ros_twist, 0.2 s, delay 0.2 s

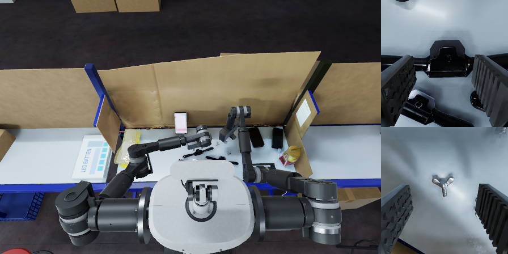R 564 -204 53, 0 -1 -100, -71 70 -1, 52. L 494 -12 67, 16 5 -99, 28 -96 -1, 46. Camera -171 21 1281, 56 1 -83, -1 -100 -2

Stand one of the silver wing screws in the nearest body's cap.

right_twist: {linear: {x: -0.012, y: -0.012, z: -0.062}, angular: {x: 0.02, y: 0.04, z: 0.17}}
right_gripper: {position: 0.046}
left_twist: {linear: {x: -0.005, y: 0.037, z: 0.078}, angular: {x: 0.00, y: 0.00, z: -0.09}}
left_gripper: {position: 0.060}
